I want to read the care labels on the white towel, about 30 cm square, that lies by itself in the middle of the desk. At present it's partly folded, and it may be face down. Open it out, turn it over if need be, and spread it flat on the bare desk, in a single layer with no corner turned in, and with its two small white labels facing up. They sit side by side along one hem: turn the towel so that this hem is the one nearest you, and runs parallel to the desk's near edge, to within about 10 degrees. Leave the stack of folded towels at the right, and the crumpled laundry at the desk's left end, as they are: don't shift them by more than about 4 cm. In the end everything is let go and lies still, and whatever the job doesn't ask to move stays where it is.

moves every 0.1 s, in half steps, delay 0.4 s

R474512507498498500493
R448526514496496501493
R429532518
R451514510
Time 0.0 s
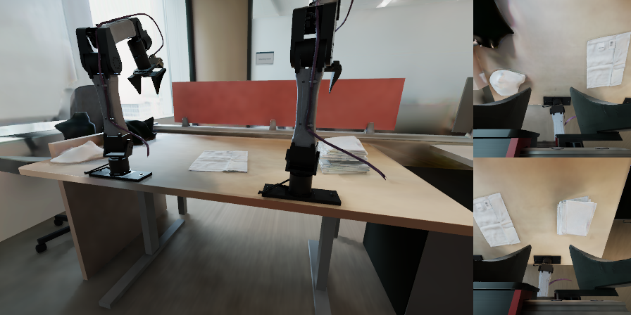C517 R572494455513587547596500473087 L397497496511588546597500478087

R454508507505506497493
R447512511505504497493
R432522514502502498500
R455514509
R457514509504506499493
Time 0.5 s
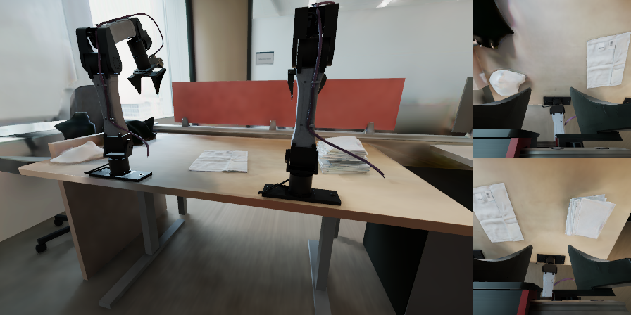C517 R561502459509590542598500479079 L397497496511588546597500478087

R450518514505506497493
R433526517502502498500
R457514511
R458520514502506500493
R451530520500506498493
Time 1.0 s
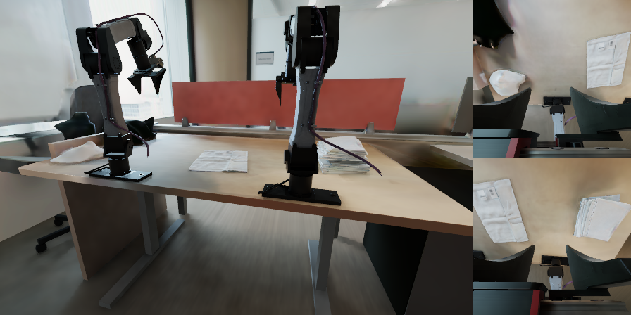C517 R548508461508591541598499483070 L397497496511588546597500478087

R436540523498502500500
R457530518
R458532516500506500494
R451534520500504498494
R436544521
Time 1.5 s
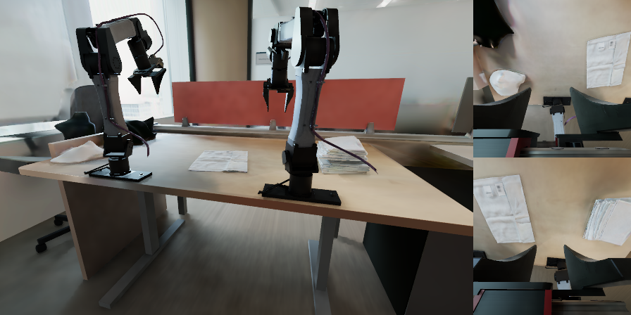C517 R536513464507591540599499486062 L397497496511588546597500478087

R457536518
R460536516498504500494
R455538519500504500494
R440550522498500500500
R458540514
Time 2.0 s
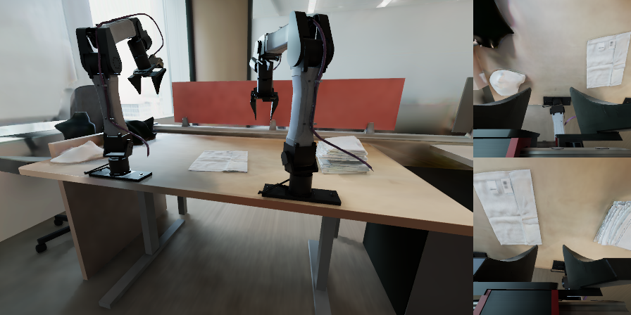C517 R524522467506592538599498489056 L397497496511588546597500478087

R460540514498504498494
R453542519502502498494
R440554522500500498500
R461544512
R465546513498504498494
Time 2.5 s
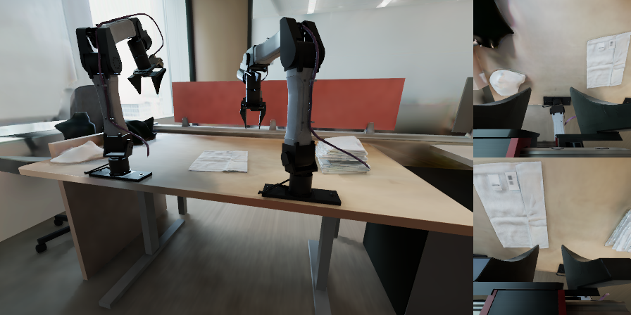C517 R514530469505594535600498490050 L397497496511588546597500478087

R459546518500504498494
R449556520500502498500
R461546512
R471538512500502500495
R477532514502502500495
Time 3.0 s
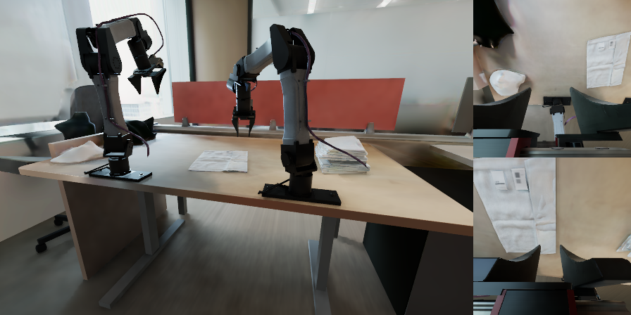C517 R503541472505594534600497492041 L397497496511588546597500478087

R477534512
R480534506
R482528507
R486522507
R488520508
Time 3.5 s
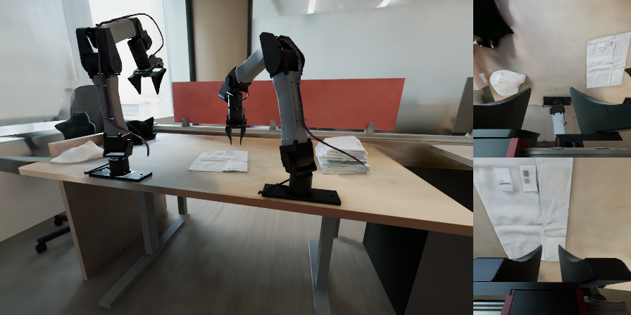C517 R497549474505594533600497493036 L397497496511588546597500478087

R490520508500502498500
R490520508
R488518508
R488510510
R492504509
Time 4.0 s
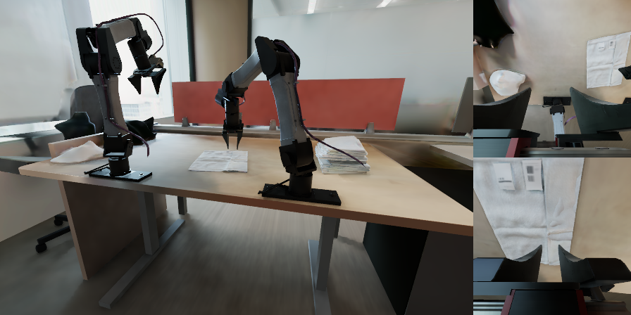C517 R493554474504595532600497494036 L397497496511588546597500478087

R494502509
R496502509
R496500509
R496500509
R496500507
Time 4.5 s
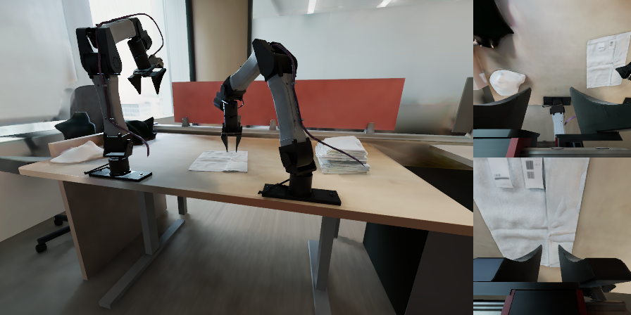C517 R493556474505595530600497494036 L397497496511588546597500478087

R497500505
R497498505
R499496504
R499496504
R498496502
R497496504
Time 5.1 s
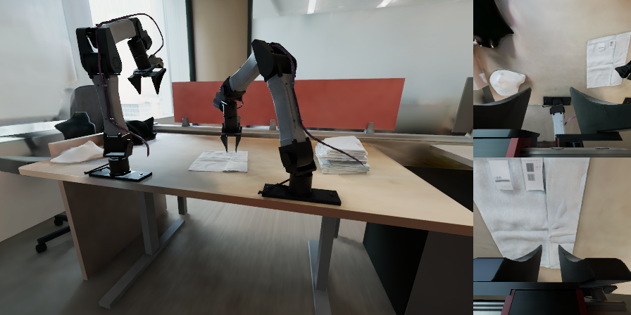C517 R492556475506595532600496493036 L397497496511588546597500478087

R498498502
R498496502
R498496502
R498496502
R498496502
R497514504
R497530505
R500536502
R508544489495498497500
R512546482493498494500
R514544481493498494500
R514542481493500494500
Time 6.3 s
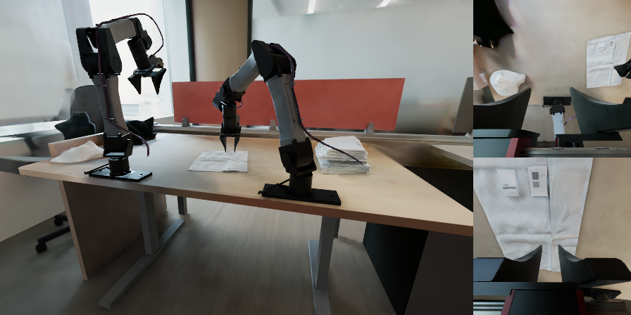C517 R491557477504594535600498493036 L397497496511588546597500478087

R514538481493500494500
R514538481493498494500
R514540481493498494500
R515538479491498494500
R515532479491500494500
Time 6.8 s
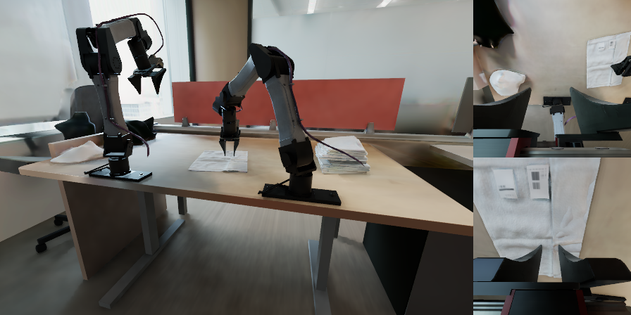C517 R490562478504593535600499493036 L397497496511588546597500478087

R514526481493500494500
R512522480493498496500
R512522480493498494500
R512522480493498494500
R512522480493498496500
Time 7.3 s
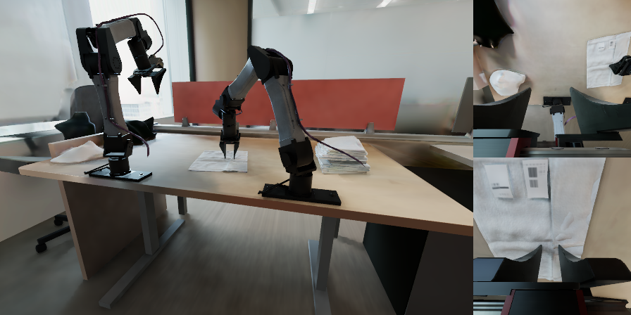C517 R490565478504594535600498493036 L397497496511588546597500478087

R512518484495500497500
R511514486
R511512486
R509512486
R509512488
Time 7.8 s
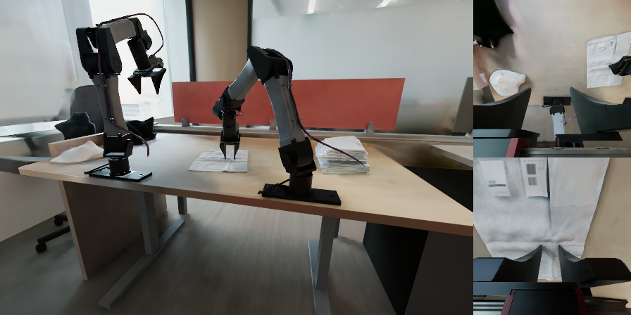C517 R490566477504594534600498493036 L397497496511588546597500478087

R509512486495500497500
R509512488
R509510488
R509512488
R509512488
R509512488
R509510488
R511502486
R513494486
R513494488
R510494490
R510494490
R510494492
R510494492496500499464
R510494492496500497464
R501496494498498502484
R496496497499498504492
R496496497499498504492
